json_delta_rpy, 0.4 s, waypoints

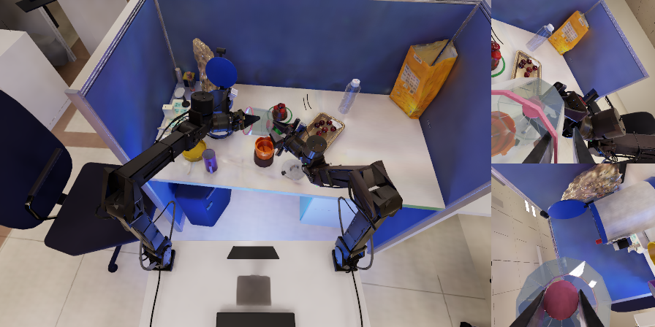R 408 -65 227, 72 69 8, -22 34 -92, 31. L 376 -7 293, 31 -92 -22, -52 -36 77, 20. Camera -172 12 916, 52 1 -85, 1 -100 -1

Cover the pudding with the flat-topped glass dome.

{"right": {"position": {"x": 4.7, "y": -1.9, "z": 1.9}, "rotation": {"roll": -3.6, "pitch": -1.3, "yaw": 0.6}, "grip": 0.20}, "left": {"position": {"x": -11.7, "y": 57.0, "z": 18.5}, "rotation": {"roll": 0.1, "pitch": -0.1, "yaw": 0.2}, "grip": 0.23}}
